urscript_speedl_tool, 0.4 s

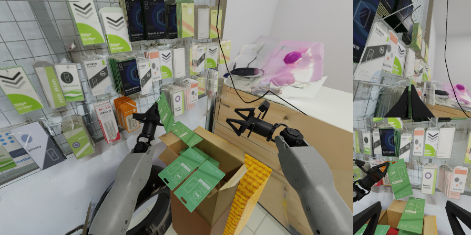R 230 354 562, -80 -14 59, 59 0 80, 89. L -104 342 651, 22 -65 73, 89 -17 -43, 3. Base. Camera 1737, -1 54 84, 100 2 0

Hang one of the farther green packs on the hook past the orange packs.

speedl(in_tool([0.000, 0.000, 0.000, 0.00, 0.00, 0.00]), a=5) # right
rq_move(4) # right
speedl(in_tool([-0.005, -0.016, 0.002, 0.04, -0.01, -0.03]), a=5) # left
rq_move(255) # left
set_base([0.000, 0.000, 0.000])
